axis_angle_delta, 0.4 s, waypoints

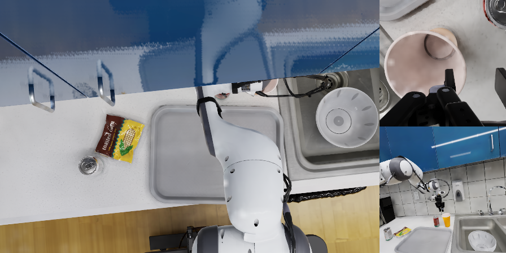R 692 -119 158, -9 -12 -99, 58 80 -15, 42. Camera 421 71 1372, 10 -1 -99, -11 -99 0

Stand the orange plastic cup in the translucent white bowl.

position: -0.1 -1.3 -4.6; rotation: 0.74 -0.05 0.67 0.5; gripper: 4.2
